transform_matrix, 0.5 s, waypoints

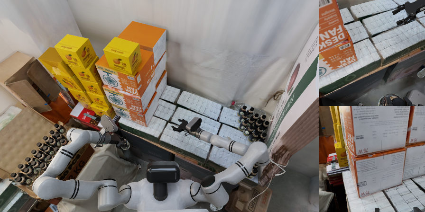R 432 -116 177, 61 61 -50, 70 -71 -2, 62. L 284 209 291, 28 -40 -87, -80 -60 1, 25. Camera -141 -12 1303, 54 1 -84, -3 -100 -2
right matrix: 0.366 0.704 0.608 0.432 0.345 -0.710 0.615 -0.116 0.864 -0.015 -0.502 0.177; gripper: 0.062
left matrix: 0.528 -0.801 0.281 0.284 -0.695 -0.598 -0.399 0.209 0.488 0.015 -0.873 0.291; gripper: 0.025

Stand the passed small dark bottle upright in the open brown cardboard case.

right matrix: 0.541 0.189 0.819 0.473 0.103 -0.982 0.158 -0.229 0.835 -0.001 -0.551 0.170; gripper: 0.063
left matrix: 0.759 -0.465 0.455 0.248 -0.398 -0.885 -0.242 0.313 0.516 0.002 -0.857 0.328; gripper: 0.000
